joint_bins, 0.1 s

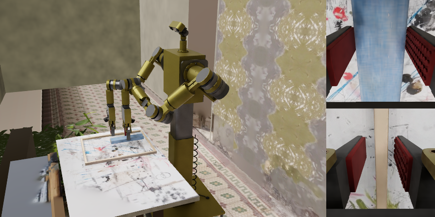R joints -52 100 -149 80 28 -108 -117, 449 -143 24, 0 -2 -100, 2 -100 2, 27. L joints -130 -114 162 -74 -32 107 97, 375 9 57, 0 0 -100, -4 100 0, 47. Torso joints 248. Base. Camera 673 1676 859, -29 -89 -34, -95 31 0

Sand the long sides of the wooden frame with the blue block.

128 128 128 128 128 128 128 93 127 128 128 128 128 129 128 10 128 128 128 128
